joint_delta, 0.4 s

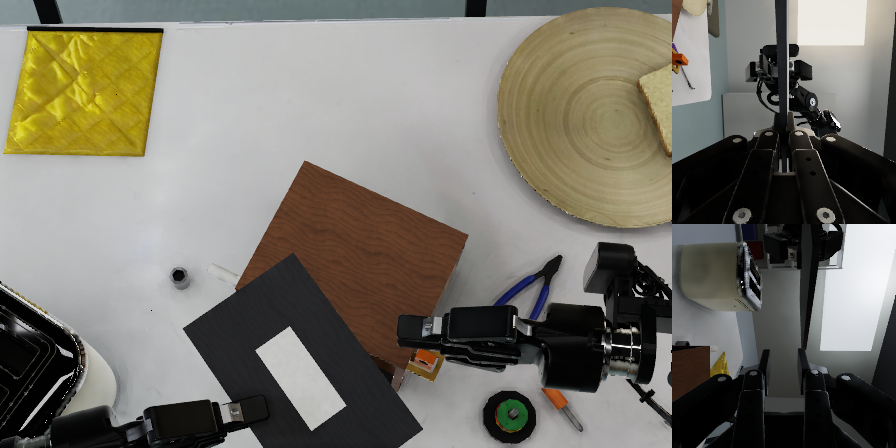R joints 62 -56 -10 96 -37 32 44, 306 -68 299, 15 99 -8, 4 7 100, 27. L joints -3 56 -49 -110 -131 37 29, 238 70 317, 23 -97 0, 0 0 100, 6. Camera 101 5 1175, 33 -1 -94, -3 -100 0

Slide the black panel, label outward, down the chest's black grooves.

R428482586539467504489501 L480511527499497487513494
